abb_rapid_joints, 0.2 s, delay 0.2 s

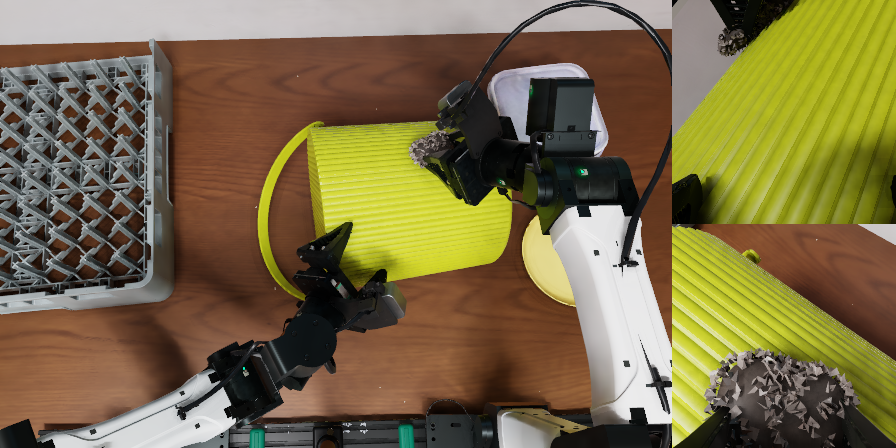R joints 1 85 76 -45 -32 -31, 375 -165 255, 50 53 -69, 68 -73 -6, 44. L joints -63 76 30 30 -28 37, 248 -57 211, 81 -54 -24, -53 -50 -69, 90. Camera 66 -15 885, 32 -1 -95, -3 -100 0
T_ROB_R: MoveAbsJ [0.9,84.8,75.8,-45.5,-32.1,-31.3], vmax, fine, tool0;
T_ROB_R: g_MoveTo 43.6;
T_ROB_L: MoveAbsJ [-63.5,76.5,30.1,29.9,-28.1,36.5], vmax, fine, tool0;
T_ROB_L: g_MoveTo 90.3;

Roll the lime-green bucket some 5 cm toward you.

T_ROB_R: MoveAbsJ [10.9,83.7,74.2,-42.4,-28.8,-25.4], vmax, fine, tool0;
T_ROB_R: g_MoveTo 36.9;
T_ROB_L: MoveAbsJ [-63.7,76.8,30.9,28.6,-28.3,36.3], vmax, fine, tool0;
T_ROB_L: g_MoveTo 90.6;
